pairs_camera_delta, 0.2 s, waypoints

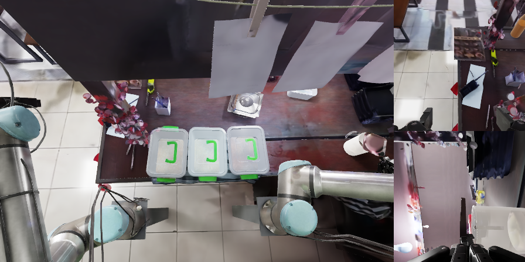R 882 115 972, -34 -89 31, 0 33 94, 3. L -542 -86 644, 0 -12 99, 100 -3 0, 87. Camera 1094, 0 -35 -94

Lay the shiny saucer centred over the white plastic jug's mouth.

R: position x=-3 y=-3 z=+8 rotation rx=+0.0 ry=-0.3 rz=-0.6 grip=-3 | L: grip=+1
